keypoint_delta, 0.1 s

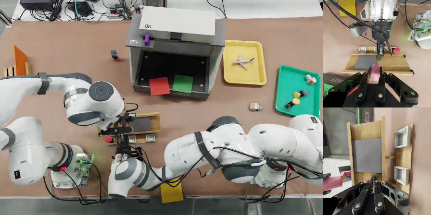R -205 953 221, -6 47 88, 5 88 -47, 2. L -190 834 237, 1 100 1, -100 1 -8, 26. Camera 1042, -1 94 35, 100 1 0

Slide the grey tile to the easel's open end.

R501502503500500500499500500 L499512498523499500471500495
